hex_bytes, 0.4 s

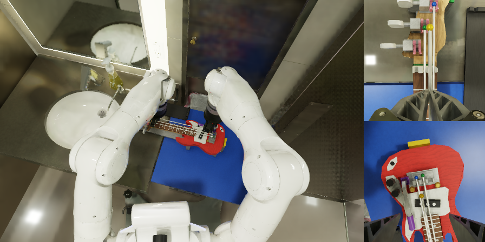R 138 871 415, 0 100 0, -42 0 -91, 46. L -96 926 475, -10 99 10, 24 -8 97, 2. Camera 1083, 1 90 44, 100 -1 0

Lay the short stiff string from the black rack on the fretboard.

80080080080080080076277479B8B08107FE7FFFFF
